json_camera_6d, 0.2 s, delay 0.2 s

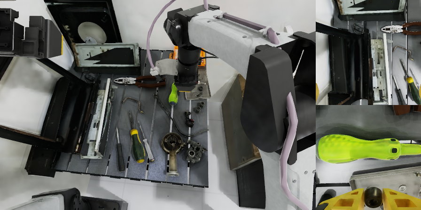R 86 -67 597, 5 44 90, 9 -90 43, 15. L -240 -109 339, 8 -2 100, 100 5 -8, 94. Camera 558, -6 -46 -88
{"right": {"position": [0.086, -0.067, 0.597], "rotation": [-0.995, -0.064, 0.082, 0.093, -0.898, 0.430], "gripper": 0.015}, "left": {"position": [-0.240, -0.109, 0.339], "rotation": [0.049, -0.999, -0.023, 0.995, 0.050, -0.083], "gripper": 0.094}}

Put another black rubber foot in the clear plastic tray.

{"right": {"position": [0.097, -0.090, 0.609], "rotation": [-0.999, 0.024, 0.030, -0.010, -0.909, 0.416], "gripper": 0.010}, "left": {"position": [-0.240, -0.109, 0.339], "rotation": [0.049, -0.999, -0.024, 0.995, 0.051, -0.083], "gripper": 0.094}}
